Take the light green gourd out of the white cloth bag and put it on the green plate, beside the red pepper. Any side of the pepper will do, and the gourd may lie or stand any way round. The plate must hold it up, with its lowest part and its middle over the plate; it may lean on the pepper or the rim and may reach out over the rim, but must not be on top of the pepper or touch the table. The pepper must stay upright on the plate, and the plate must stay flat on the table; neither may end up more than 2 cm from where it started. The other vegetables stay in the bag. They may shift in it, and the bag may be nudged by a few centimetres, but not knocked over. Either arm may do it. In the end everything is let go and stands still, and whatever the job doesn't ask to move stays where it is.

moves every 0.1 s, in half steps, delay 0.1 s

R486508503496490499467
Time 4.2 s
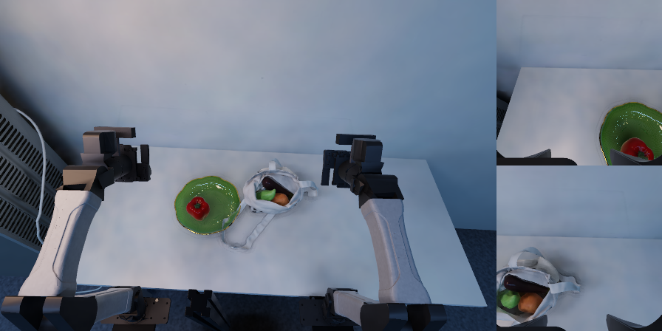C555 R573671358500568574600501499074 L423669359501569573600500498074

R473516505493480496467
R451530508484462490480
R429546512477446489500
R414562511470434485500
R408570506466428484500
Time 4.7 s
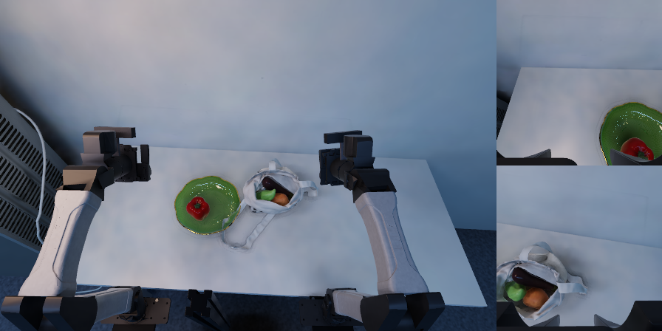C555 R566673360491571570599497516042 L423669359501569573600500498074

R405572500464424482500
R405568497464422482500
R409568496464420482500
R411570494464420482500
R414576491463420481500
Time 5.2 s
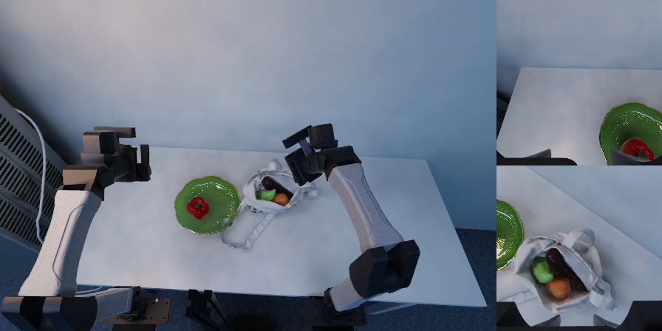C555 R548684365472584547580494560041 L423669359501569573600500498074

R418582487464420479500
R435582484469428481500
R452580481476438482500
R474564481481454485500
R486548486487466490500
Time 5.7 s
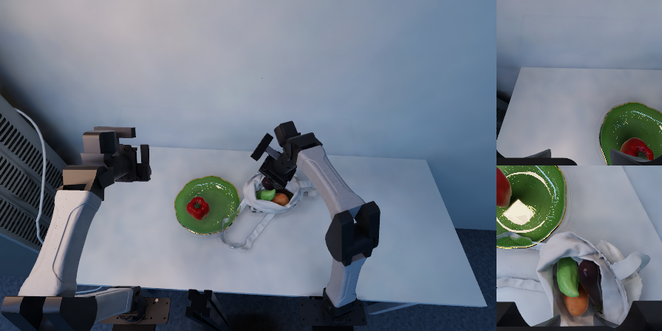C555 R533698366467593519546498589041 L423669359501569573600500498074

R493530490491478494500
R497520492491486497500
R496516490491490497500
R496516490491494497500
R496518487490496499500
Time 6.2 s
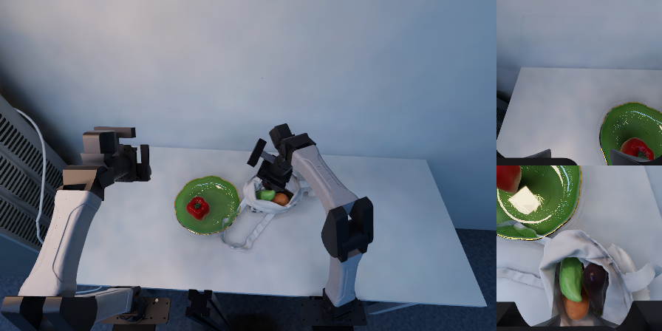C555 R532700366468594515537498593041 L423669359501569573600500498074

R497518486490496499500
R496516487490496499500
R497510492494498500500
R497504494
hold
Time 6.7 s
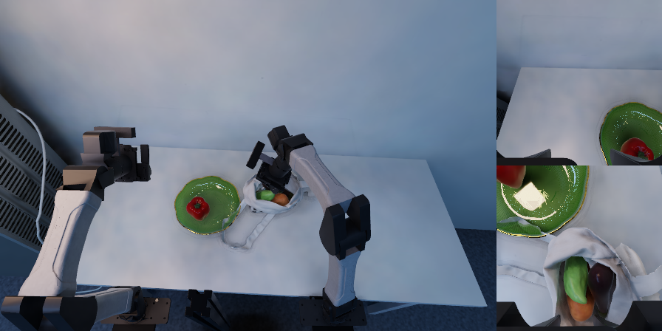C555 R532703365469595510535502594041 L423669359501569573600500498074

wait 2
R499512501
R497524500500498500500
R493542502
R487552504
R482558510
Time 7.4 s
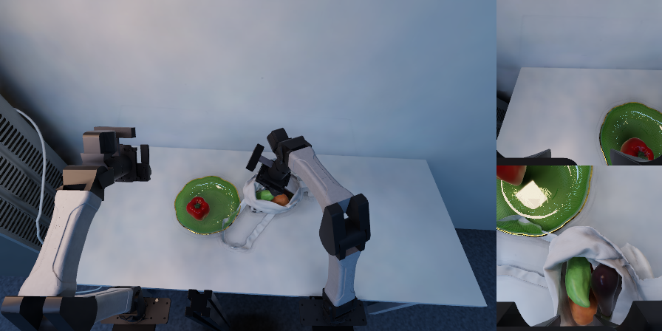C555 R531706364469595508534503594041 L423669359501569573600500498074

R479560516
R480558517
R483552517
R487542513
R489534511
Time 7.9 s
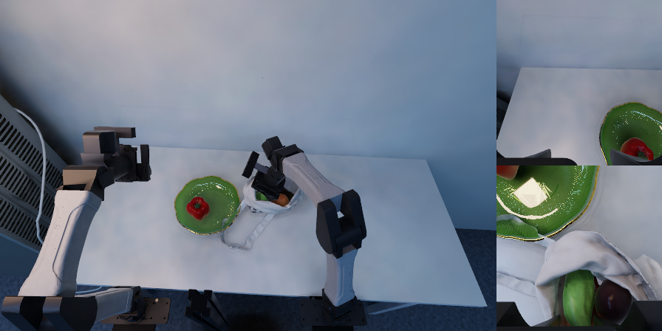C555 R528715364469595508532503595041 L423669359501569573600500498074

R493524510
R496520507
R497518509
R499516507
R499516507
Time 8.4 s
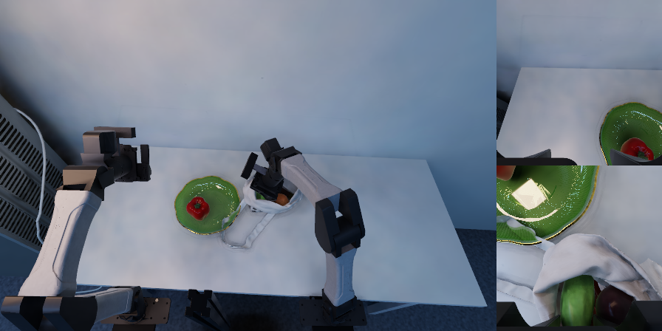C555 R527717365468594509532502595041 L423669359501569573600500498074

R500514506
R500514506
R501512504
R501510504
R501508501
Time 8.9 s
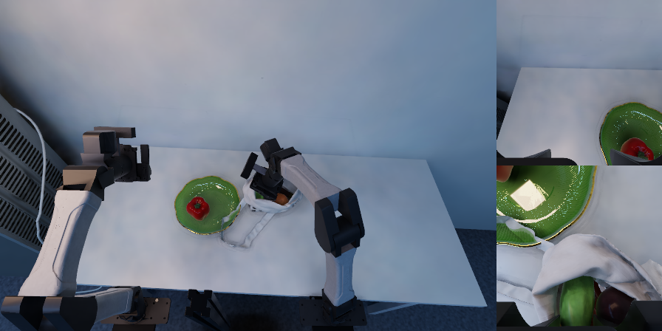C555 R527718365468594509533502594041 L423669359501569573600500498074

R501506501
R501506501
R503506503
R501506501
R501504501501498499460
R501502501501498499460
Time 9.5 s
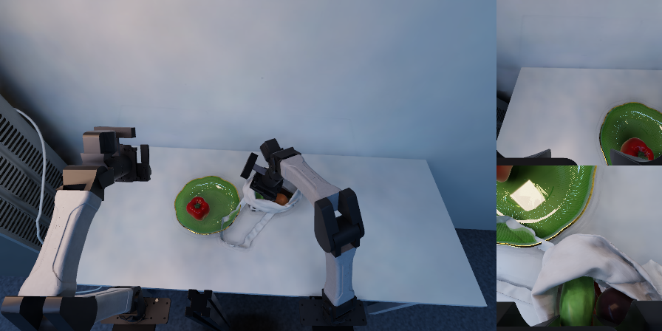C555 R527718365468594509534502594038 L423669359501569573600500498074

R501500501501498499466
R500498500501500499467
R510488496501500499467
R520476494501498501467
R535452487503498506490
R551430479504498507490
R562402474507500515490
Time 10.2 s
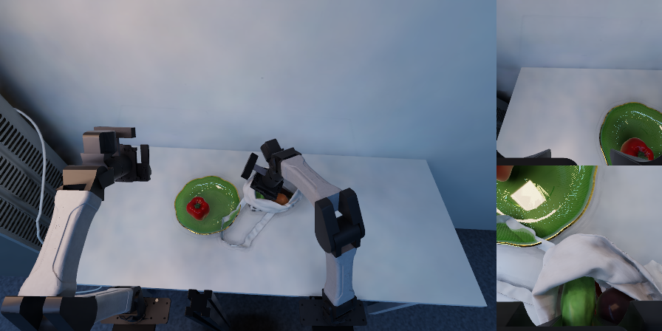C555 R528718365467594509533502594034 L423669359501569573600500498074

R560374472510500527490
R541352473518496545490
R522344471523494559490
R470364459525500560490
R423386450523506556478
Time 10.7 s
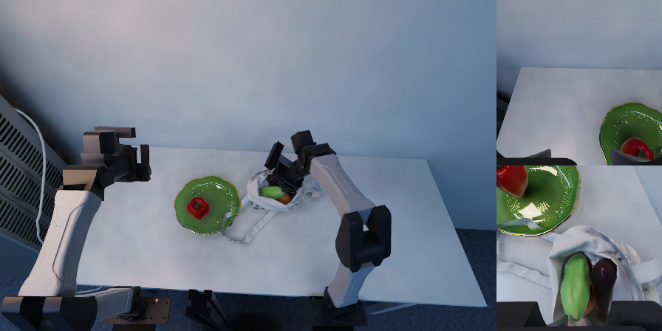C555 R539701364451585519538501593011 L423669359501569573600500498074

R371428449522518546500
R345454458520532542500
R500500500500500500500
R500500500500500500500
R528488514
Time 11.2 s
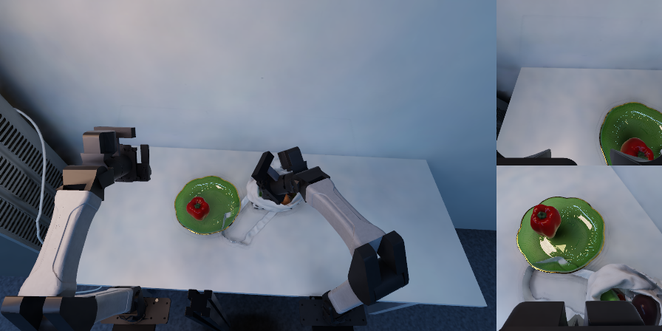C555 R522698356438574526541502591000 L423669359501569573600500498074

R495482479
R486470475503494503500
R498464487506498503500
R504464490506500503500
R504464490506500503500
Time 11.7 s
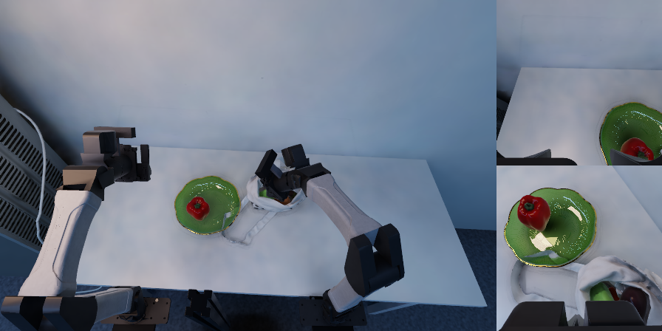C555 R524701357439575525541502591000 L423669359501569573600500498074

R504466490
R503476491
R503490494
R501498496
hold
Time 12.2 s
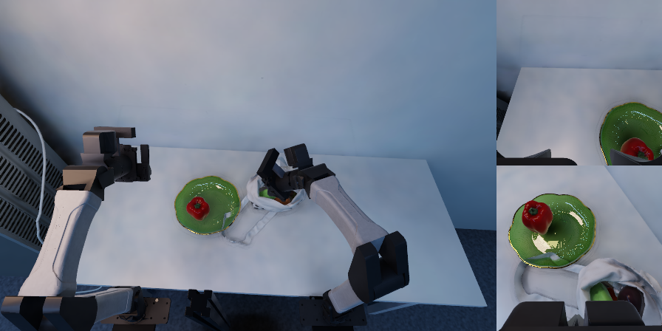C555 R524696355439574527541500591000 L423669359501569573600500498074

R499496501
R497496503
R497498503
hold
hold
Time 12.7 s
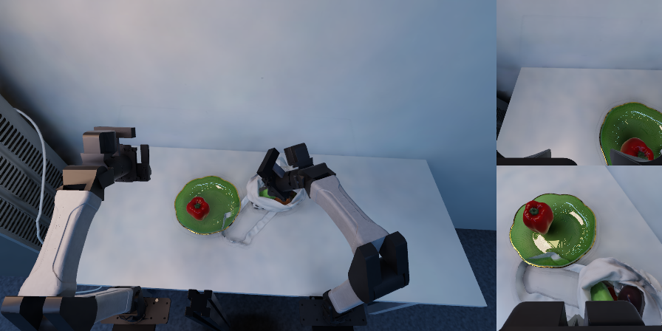C555 R524696355439574527541501591000 L423669359501569573600500498074

hold
R507502507494500492540
R517500511488502480540
R533502521481504462538
R550512521474506447516
R555522509472506445500
R555528492471504449500
